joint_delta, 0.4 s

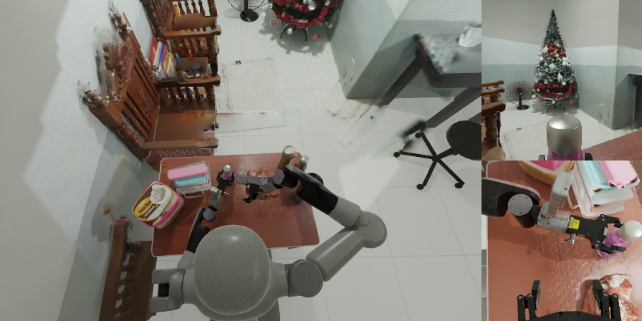R joints 95 61 -86 -115 62 51 43, 362 -63 281, 8 60 -80, 99 -13 0, 69. L joints 0 6 23 -91 -5 -3 -2, 518 31 136, 91 -40 0, -40 -91 0, 53. Camera 75 -38 1291, 41 -1 -91, -6 -100 -2

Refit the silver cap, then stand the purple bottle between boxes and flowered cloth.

R500500500500500500500501 L496513513499485498513515
